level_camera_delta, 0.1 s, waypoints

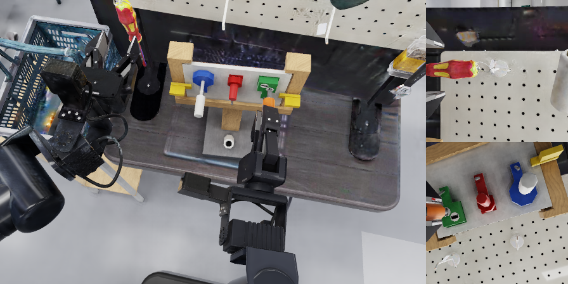R 94 565 244, 14 0 99, 27 -96 -4, 20. L -163 520 365, 20 6 98, 98 -3 -20, 51. Camera 857, 0 94 33, 100 0 0

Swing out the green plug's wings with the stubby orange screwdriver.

R502498499509500583488 L500501500500500500499
